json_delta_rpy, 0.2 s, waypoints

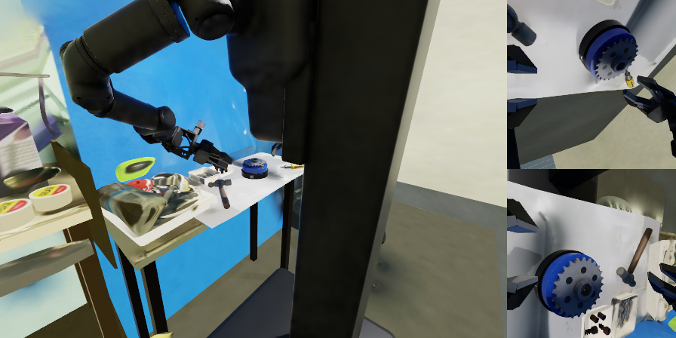R 186 -309 82, 7 70 -71, 99 1 11, 51. L 228 -22 107, -52 -69 -50, -71 2 71, 29. Camera -402 537 393, 62 -70 -35, -75 -66 0

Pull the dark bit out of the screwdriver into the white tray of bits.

{"right": {"position": {"x": -26.2, "y": -59.3, "z": -14.1}, "rotation": {"roll": 0.9, "pitch": 4.6, "yaw": -19.9}, "grip": 0.49}, "left": {"position": {"x": 0.0, "y": -0.1, "z": 0.1}, "grip": 0.28}}
